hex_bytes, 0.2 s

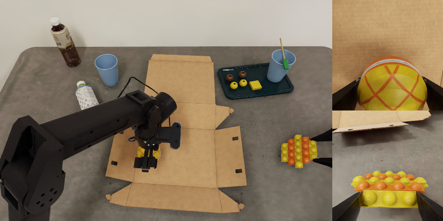R 422 638 304, -80 57 20, 25 1 97, 64. L -61 671 310, -1 100 -1, -9 -1 -100, 70. Camera 718, -1 82 57, 100 1 0

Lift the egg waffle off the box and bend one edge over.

66282B8498167F38006417F880A8038027F680A580
